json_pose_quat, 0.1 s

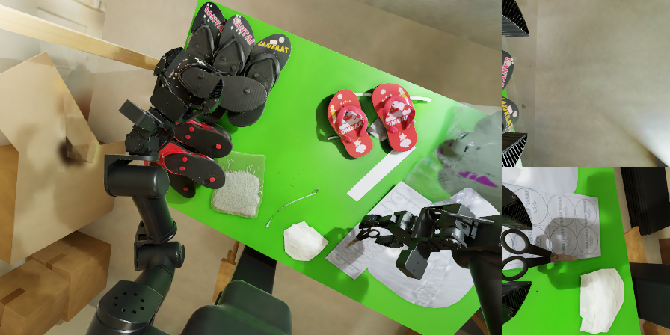R 203 -254 58, -63 21 -74, 31 95 0, 62. L 482 335 226, 93 -27 -24, -28 -96 0, 105. Camera 461 96 781, -29 9 -95, 36 -91 -20
{"right": {"position": [0.203, -0.254, 0.058], "rotation": [0.353, -0.146, -0.922, -0.057], "gripper": 0.062}, "left": {"position": [0.482, 0.335, 0.226], "rotation": [0.084, 0.781, -0.111, 0.609], "gripper": 0.105}}

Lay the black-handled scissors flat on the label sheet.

{"right": {"position": [0.178, -0.276, 0.050], "rotation": [0.356, -0.099, -0.928, -0.039], "gripper": 0.056}}
